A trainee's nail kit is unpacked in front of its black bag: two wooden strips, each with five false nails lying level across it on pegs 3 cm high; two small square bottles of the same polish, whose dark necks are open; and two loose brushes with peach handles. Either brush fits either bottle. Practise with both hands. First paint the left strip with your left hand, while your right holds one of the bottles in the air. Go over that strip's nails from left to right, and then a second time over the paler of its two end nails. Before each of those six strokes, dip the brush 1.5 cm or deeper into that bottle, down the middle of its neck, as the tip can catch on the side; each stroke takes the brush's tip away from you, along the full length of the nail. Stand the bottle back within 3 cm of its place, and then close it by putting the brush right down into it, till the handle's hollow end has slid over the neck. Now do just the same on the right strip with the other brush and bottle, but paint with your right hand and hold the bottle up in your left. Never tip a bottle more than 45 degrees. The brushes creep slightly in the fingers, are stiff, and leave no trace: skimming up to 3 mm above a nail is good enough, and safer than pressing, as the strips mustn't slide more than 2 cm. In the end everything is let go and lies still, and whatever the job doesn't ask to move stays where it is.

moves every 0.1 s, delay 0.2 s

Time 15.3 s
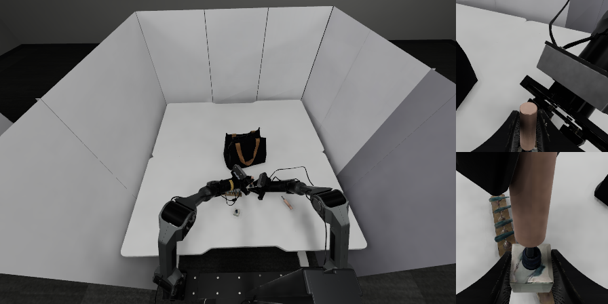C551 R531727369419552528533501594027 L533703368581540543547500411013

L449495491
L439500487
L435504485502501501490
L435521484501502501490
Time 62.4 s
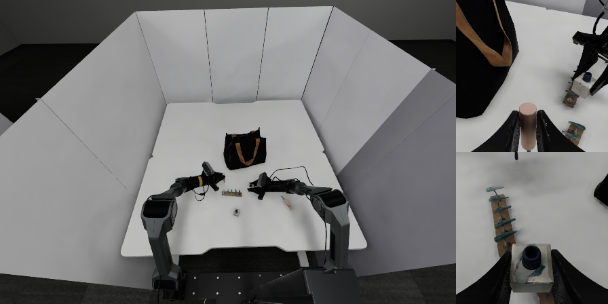C551 R531727369420552528533501594027 L497710377581540543547500412013

R487500462500505508490 L504502497
R494507454501509506490 L512499496500498499490
R502511453502513503490 L519497496501497498490
R512517458502514498490 L528495494502496498490
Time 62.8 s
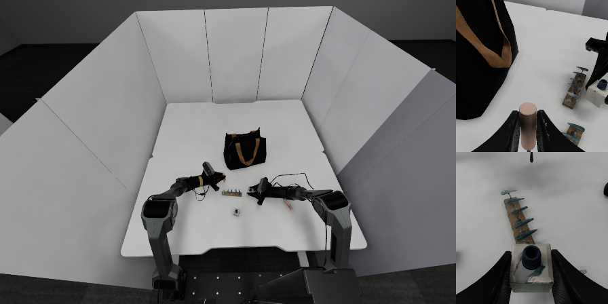C551 R529728358419548533539504592027 L498709377581540544548500412013

R518522463502514495490 L534493492503495498490
R514520480502509496490 L538494489502495498490
R508517492503505498490 L538494486501494498490
R503515501502502499490 L537497482500494499490
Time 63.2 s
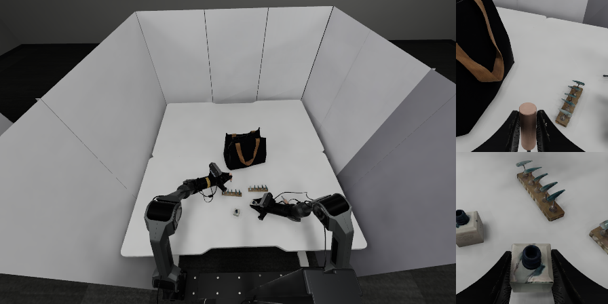C551 R535735346427551545553501585027 L509706375580537548551502414013

R503518500501501499490 L535499479499494500490
R502515499 L532502475498494501490
R500509498 L530505472496494502490
R499505499 L526508469495495503490
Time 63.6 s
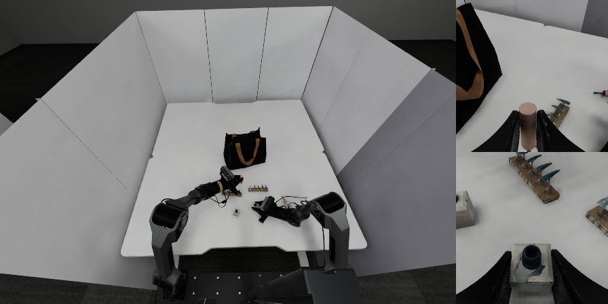C551 R536739346429552547555499584027 L523704368577536552555502417013

R499503499 L524510467494496504490
R499502499500500500525 L519511467494497504490
R499502499500500500525 L516512468494498504490
R500500496500499500521 L511515474494498503490
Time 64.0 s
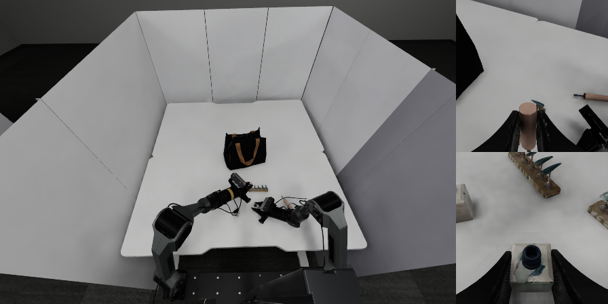C551 R536740346429552547555499584030 L533705357574542553558499419013

R500498493 L507518479495499503490
R507493489 L504517486497499502490
R513488486499499500500 L504514492499500501490
R520482483 L502512495
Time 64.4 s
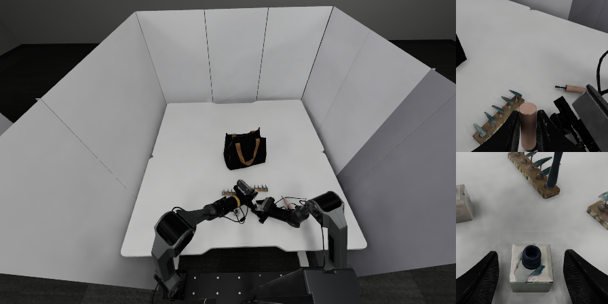C551 R537739346429552548555499583051 L537708350573545551559496419013

R523480479 L501511497
R518485483 L500510497
R511491488 L499509497
R504496493 L499509497
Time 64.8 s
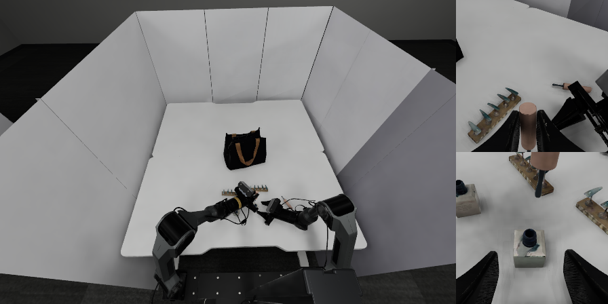C551 R544733342429551548556498583051 L537709350573546552559497420013

R502499494 L499509498
R501500495 L500507498
R500500495 L500504499
R500500495
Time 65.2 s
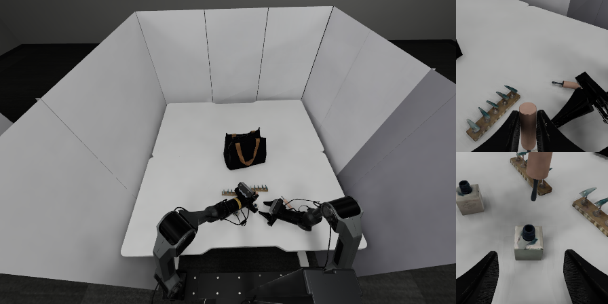C551 R545732341429551548555498583051 L537711349573546551559497419013

R500500495
R500500496
R500500498
hold
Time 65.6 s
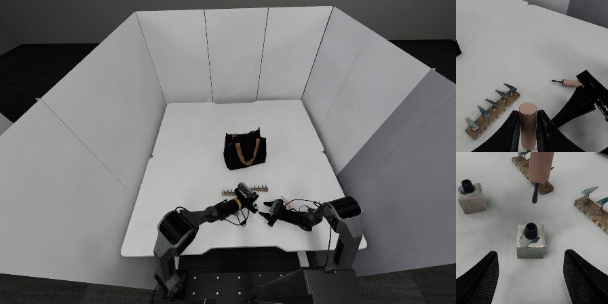C551 R545732340428551547555499584051 L537711349573546551559496419013

hold
hold
L501503499
L501505498
L503511497
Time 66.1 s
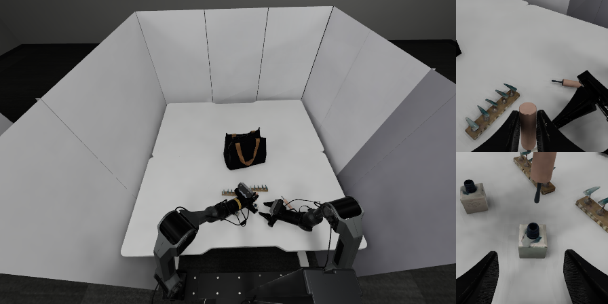C551 R545732340428551547554499584051 L537711349573546551559496419013

L503514496
L503513497
L501509498
L501504500
